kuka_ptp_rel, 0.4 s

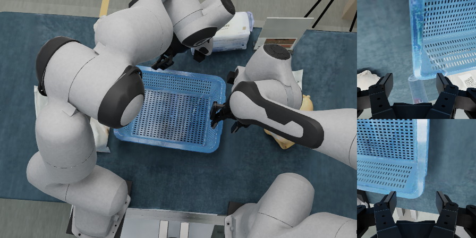R joints 74 -33 -60 -158 -10 123 -21, 265 -93 175, -37 22 -90, 4 -97 -25, 55. L joints -11 17 -14 -120 30 104 5, 454 159 159, -23 58 -78, -97 -5 25, 60. Camera -67 -15 1288, 28 5 -96, 20 -98 0

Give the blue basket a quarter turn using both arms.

R: PTP_REL {A1 -0.95, A2 0.85, A3 0.99, A4 0.00, A5 1.02, A6 0.16, A7 -0.98}
L: PTP_REL {A1 0.07, A2 -0.55, A3 -0.06, A4 -0.54, A5 -0.09, A6 0.18, A7 0.22}
L: GRIP(60.3)
